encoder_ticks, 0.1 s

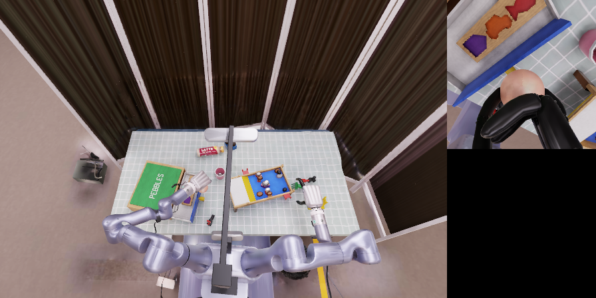R joints 6 -63 3 -102 -91 87 -9, 331 -348 224, 38 64 -66, 82 9 56, 101, tips -39 70 134, -47 157 135, -43 80 79, -55 82 65, -70 76 55. L joints -22 -83 -46 -117 3 27 137, 372 142 135, -14 -13 -98, 67 -74 0, 52, tips 29 86 121, 51 126 140, 44 69 83, 55 73 67, 70 70 57. Camera -106 -2 1348, 51 3 -86, 4 -100 -1
2120,1329,2085,890,1011,3042,1943,101,-39,70,134,-47,157,135,-43,80,79,-55,82,65,-70,76,55,1792,1107,1520,711,2080,2355,3606,52,29,86,121,51,126,140,44,69,83,55,73,67,70,70,57

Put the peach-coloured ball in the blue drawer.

2120,1329,2085,890,1011,3042,1943,101,-39,70,134,-47,157,135,-43,80,79,-55,82,65,-70,77,55,1899,1135,1523,666,2124,2307,3619,37,29,86,121,51,126,140,44,69,83,55,73,67,70,70,57
